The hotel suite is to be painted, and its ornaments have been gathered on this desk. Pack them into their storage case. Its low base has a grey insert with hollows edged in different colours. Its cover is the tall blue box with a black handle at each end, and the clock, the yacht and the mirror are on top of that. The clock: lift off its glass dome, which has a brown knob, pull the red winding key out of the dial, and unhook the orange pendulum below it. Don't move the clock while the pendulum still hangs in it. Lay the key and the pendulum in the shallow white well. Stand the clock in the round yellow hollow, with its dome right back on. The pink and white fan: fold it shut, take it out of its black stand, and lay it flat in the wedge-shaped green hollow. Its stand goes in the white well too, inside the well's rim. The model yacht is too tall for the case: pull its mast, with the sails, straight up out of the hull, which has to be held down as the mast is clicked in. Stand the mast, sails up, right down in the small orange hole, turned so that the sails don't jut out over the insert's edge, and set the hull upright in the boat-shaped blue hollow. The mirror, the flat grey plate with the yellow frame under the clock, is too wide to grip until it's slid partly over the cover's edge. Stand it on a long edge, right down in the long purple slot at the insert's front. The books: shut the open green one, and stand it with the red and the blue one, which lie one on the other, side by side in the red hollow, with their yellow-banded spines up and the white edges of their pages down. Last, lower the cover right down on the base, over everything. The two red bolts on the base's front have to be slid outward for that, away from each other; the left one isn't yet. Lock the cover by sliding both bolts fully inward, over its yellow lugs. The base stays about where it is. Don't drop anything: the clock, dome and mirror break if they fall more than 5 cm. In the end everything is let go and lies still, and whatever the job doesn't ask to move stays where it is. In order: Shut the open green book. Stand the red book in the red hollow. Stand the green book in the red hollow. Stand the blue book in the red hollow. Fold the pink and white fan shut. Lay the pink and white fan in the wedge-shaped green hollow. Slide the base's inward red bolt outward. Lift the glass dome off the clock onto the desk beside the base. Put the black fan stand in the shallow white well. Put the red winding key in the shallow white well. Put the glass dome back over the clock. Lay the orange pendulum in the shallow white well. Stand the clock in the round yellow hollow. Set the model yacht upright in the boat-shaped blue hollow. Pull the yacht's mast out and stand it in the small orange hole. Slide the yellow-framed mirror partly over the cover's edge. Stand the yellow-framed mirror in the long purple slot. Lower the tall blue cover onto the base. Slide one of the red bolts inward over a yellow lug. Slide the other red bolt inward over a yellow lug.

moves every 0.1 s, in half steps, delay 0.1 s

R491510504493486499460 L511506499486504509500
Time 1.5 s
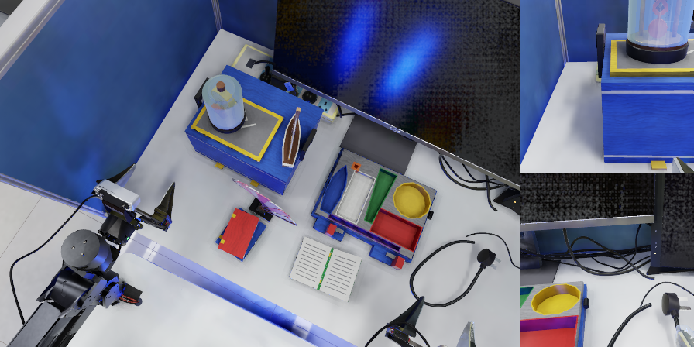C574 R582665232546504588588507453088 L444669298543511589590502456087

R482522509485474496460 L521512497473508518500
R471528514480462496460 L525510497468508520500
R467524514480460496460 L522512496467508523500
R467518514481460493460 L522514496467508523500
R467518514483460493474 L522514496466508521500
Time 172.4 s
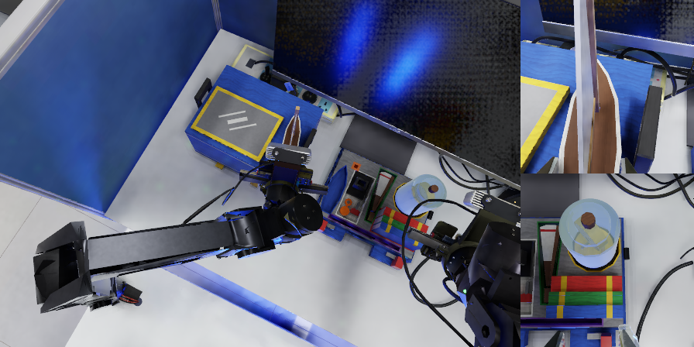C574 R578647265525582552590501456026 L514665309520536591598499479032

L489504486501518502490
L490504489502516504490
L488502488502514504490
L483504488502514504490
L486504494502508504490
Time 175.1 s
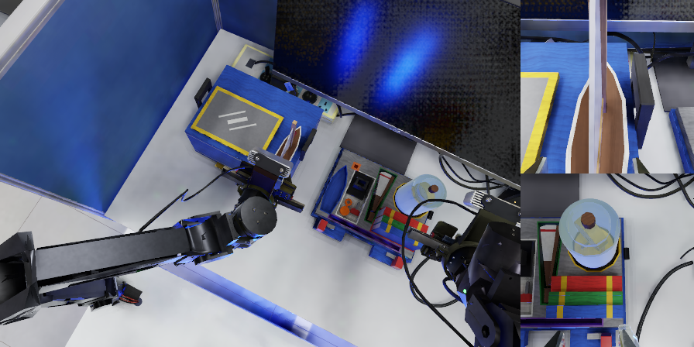C574 R578647265525582552590501456026 L509666305543537582589500454044

L520500515500510500500
L515498508500508500500
L512500506500506500500
L509500505
L508502503
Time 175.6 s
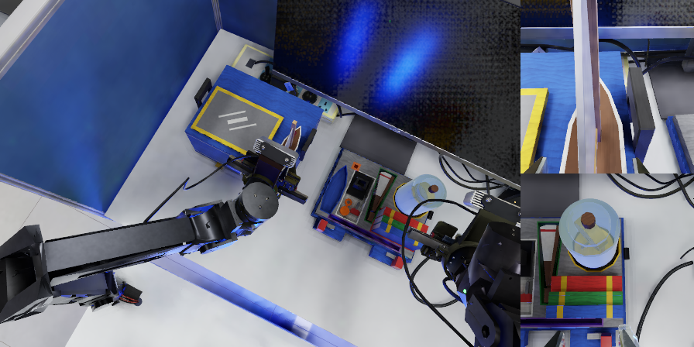C574 R578647265525582552590501456026 L512666308546537581587500451044

L505500502502504499477
L505500502502504499477
L504502500500504500487
L503502501500502500488
L502502499500502500488
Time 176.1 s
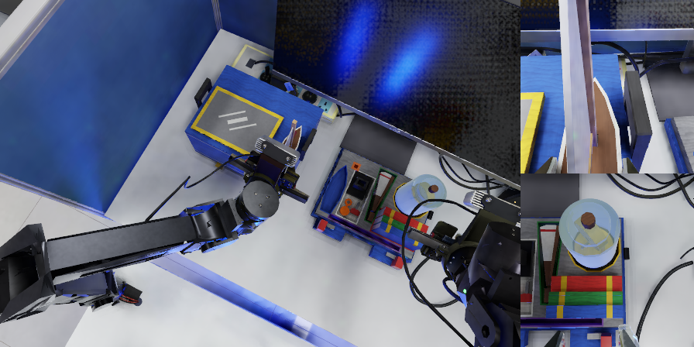C574 R578647265525582552590501456026 L513665309547537580586500450033

L502502499500502500488
hold
hold
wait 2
L500472491
L499444485
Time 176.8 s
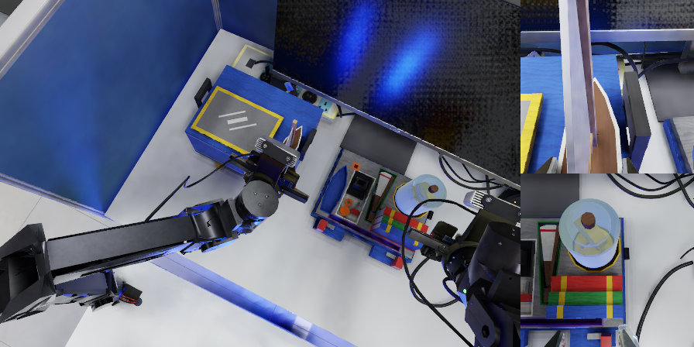C574 R578647265525582552590501456026 L513665309547537580586500449033

L498426481
L518434473501492497490
L536454465502486499490
L541472460500488500490
L541494469499488498490
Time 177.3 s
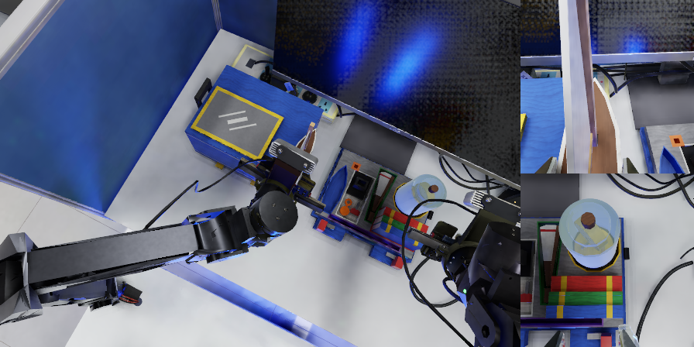C574 R578647265525582552590501456026 L519654301547538580586501449033

L549506477501486497490
L550514478501488497490
L544524485501490497490
L542532495503492496490
L542536500503494496490
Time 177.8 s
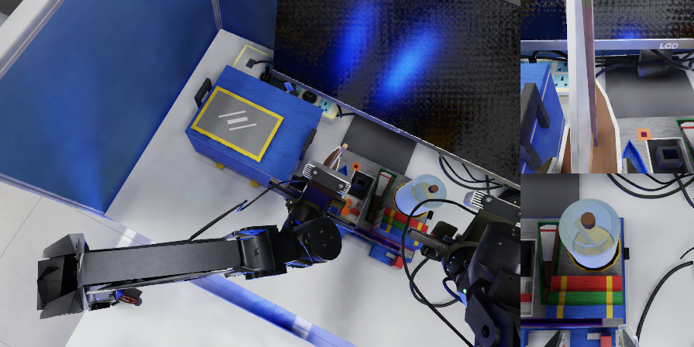C574 R578647265525582552590501456026 L532660295543539581588502452033

R477502518498500501500 L538534500502494495490
R453504536 L534530501503494492490
R439506545496502502500 L530534503503494492490
R465502528 L520516504504494494490
R467502527496504502500 L512514507504494494490
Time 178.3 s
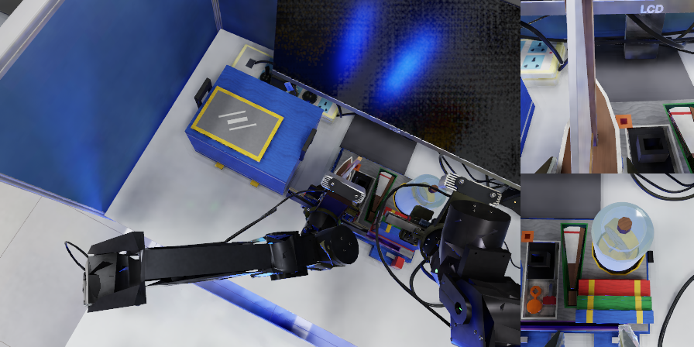C574 R569648272523583551590501457026 L541674294543540581588502452033

R457502534 L511516510504494494490
R441506544 L510532511504494494490
R464506526 L504518509503494496490
R467502527496504502500 L503518510502496495490
R457500536 L503524512504496494490
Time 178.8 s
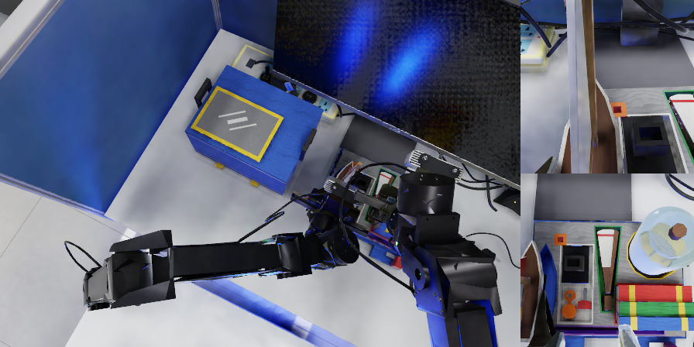C574 R559648280523584550590501456026 L543682294543539581588501453033

R446506539 L504536513503496496490
R463506525496502502500 L503524510
R472502520 L503502505
R474500519 L502488504502496495490
R473504518497500499500 L499488503
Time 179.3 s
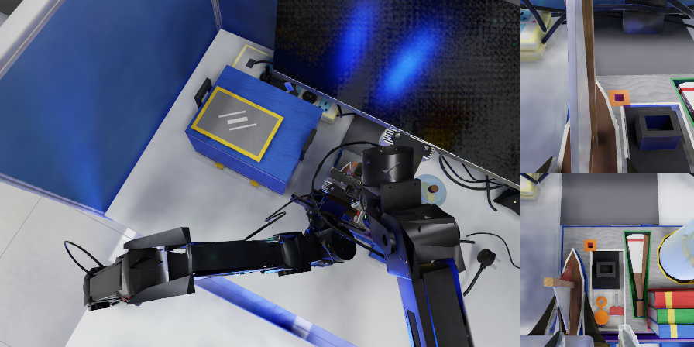C574 R549649289522585549590502456026 L544689296543539582589501454033

R480504514 L499488503
R487502511 L499488503
R488500508 L499488503
R490500507497502499500 L499488503
R490500507 L499490503
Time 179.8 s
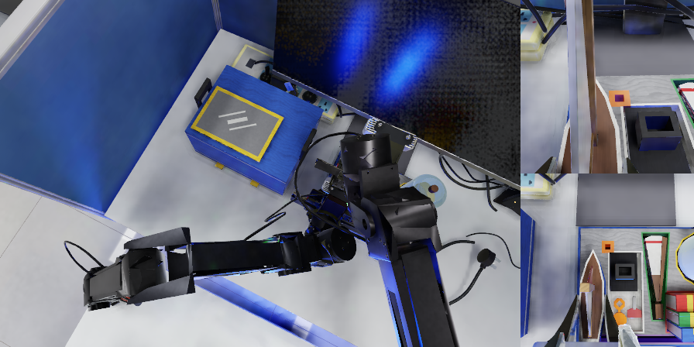C574 R544649292522585548590502456026 L544689296542538582589501454033

R491502504 L499492503
R491502504 L501494502
R495500503 L500494500
hold
hold
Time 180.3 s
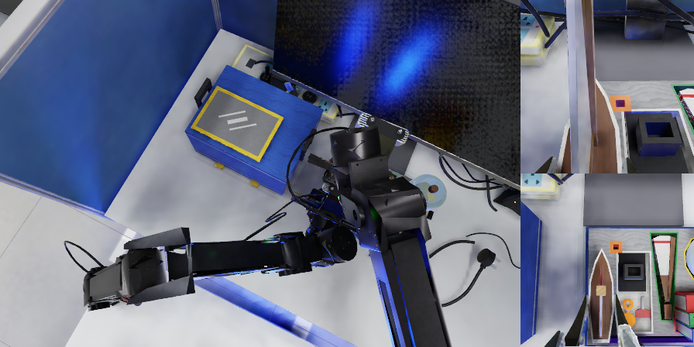C574 R542650294522586547590502456026 L544688296542537583589500455033

hold
hold
hold
hold
hold
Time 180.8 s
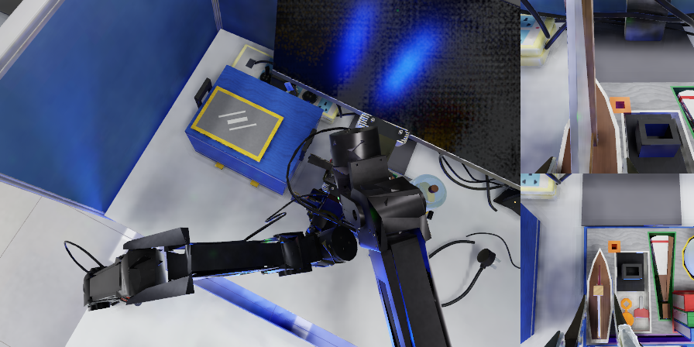C574 R542650294522586547590501456026 L544688296542537583589500455033

R507520510
R512540521501502502500
R515546526
R514542529
R509534522
R502526519
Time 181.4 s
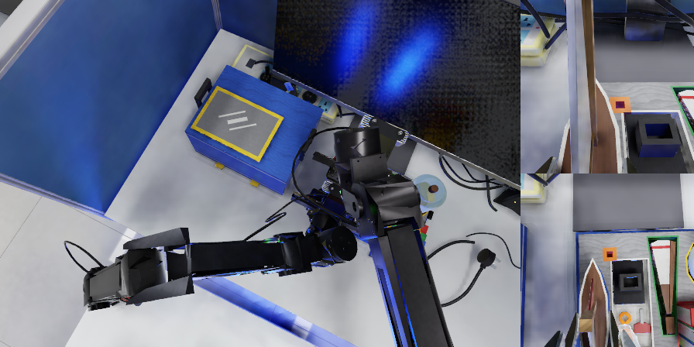C574 R545658298524586546588501453026 L544688296542537583589500455033

R502516513
R500514509
R499510507
R498506505
R499506503500498504474
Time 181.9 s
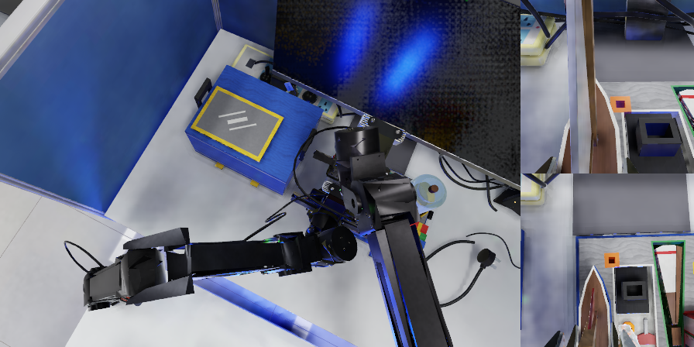C574 R546662299523585546588501453026 L544688296542537583589500455033

R499504503500498504474
R497502504501498502488
R497502504501498502494
R499502503501498502494
R499502503501500502494
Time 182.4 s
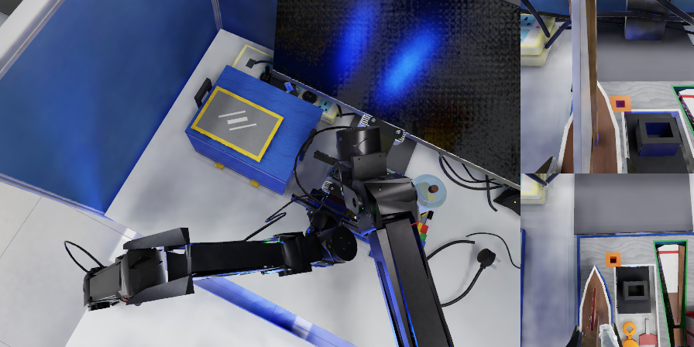C574 R546662300522586546589502454006 L544688296542537583589500455033

hold
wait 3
R500490500
R500482500
R500476500
R499474498 L502506499
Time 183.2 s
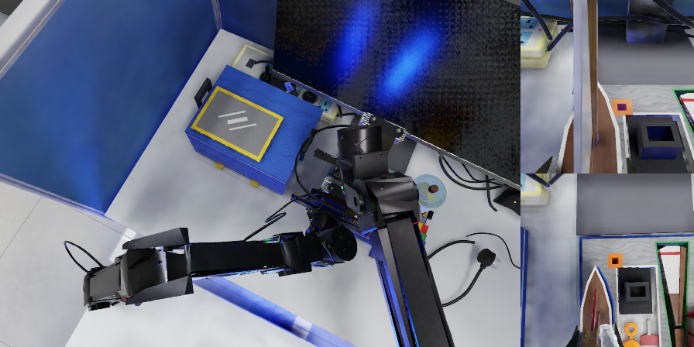C574 R546661300522586547589503454006 L544687296542536583590499456033

R500474496 L501512497
R500470496 L501516497498504505490
R497466495 L499516498498504505490
R498474496 L499510498
R498492492
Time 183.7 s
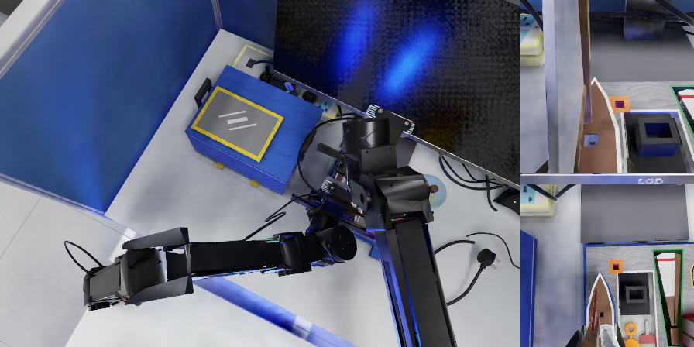C574 R546654301521585548589504454007 L544688296542538582589500454033

R498500492
R497502495 L501496502
R497500495 L501496502
R497500495
R499500494
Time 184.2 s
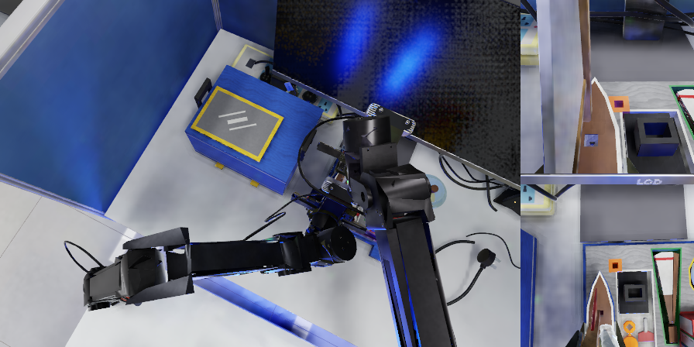C574 R546654300521585547589503454007 L544688296543537582589499454033

hold
hold
hold
hold
hold
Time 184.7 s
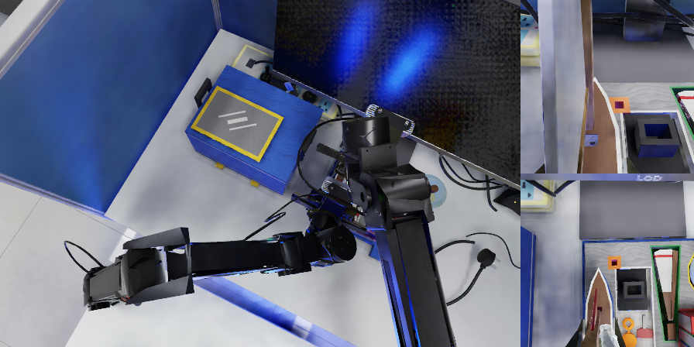C574 R546654300521586547589503454007 L544688296543537583589499454033

hold
R520500519499498498494 L499510498498498501490
R542500537 L498520496497496499490
R554508547 L498524496
R549516541497498499494 L499520498
R526512525 L500510500
R509522514 L500510500
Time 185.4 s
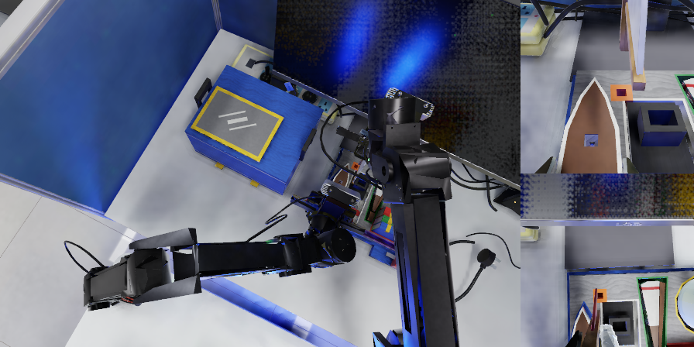C574 R556655308523585546588501453007 L544692296541538583590500456033

R503530507 L498512501
R504532509 L497512499
R503508510 L497508499
R501500511507498501494 L500506500
R499504507 L500506500
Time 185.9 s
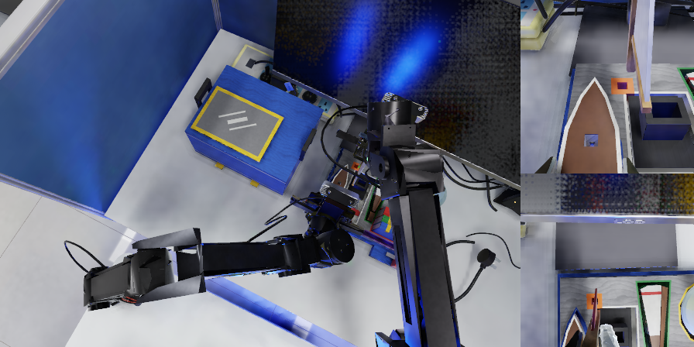C574 R557663309523586544589500454007 L544694296541538583590500456033

R498508505 L500506500
R500506504 L500506500
R501504506 L498506501
R501504506 L498506501
R501506506 L498506501
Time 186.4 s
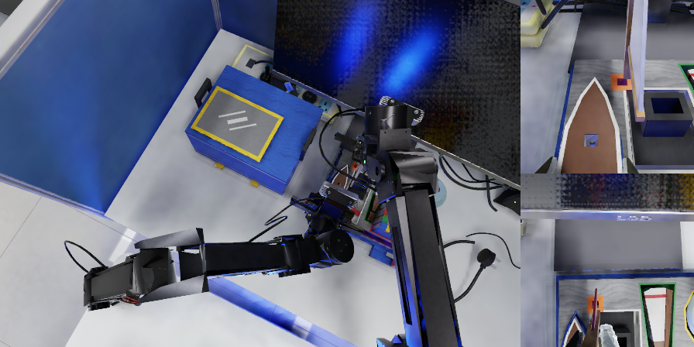C574 R557666310523586545589500454007 L544695296541538583590500456033

R500500504 L498504501
R500492504
R499490503
R499490503
R499490503
R499492503
